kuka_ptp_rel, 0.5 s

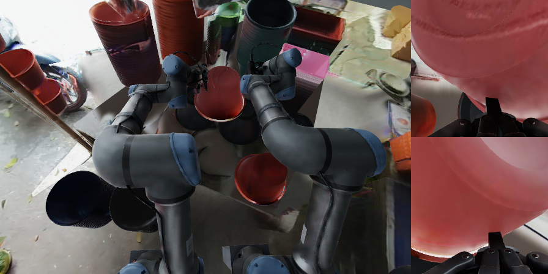R joints -93 -135 -68 -44 118 -98, 847 -254 341, 38 45 -81, 89 6 46, 0. L joints -89 -130 -77 -34 68 85, 832 -23 341, 45 -37 -81, -89 -8 -45, 0. Camera 126 -4 1070, 47 -4 -88, -4 -100 2

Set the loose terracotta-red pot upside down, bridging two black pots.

R: PTP_REL {A1 -1.54, A2 -0.57, A3 1.84, A4 -2.04, A5 0.62, A6 -1.62}
L: PTP_REL {A1 1.58, A2 1.00, A3 -1.00, A4 -0.60, A5 -0.76, A6 1.53}
L: GRIP(0.2)
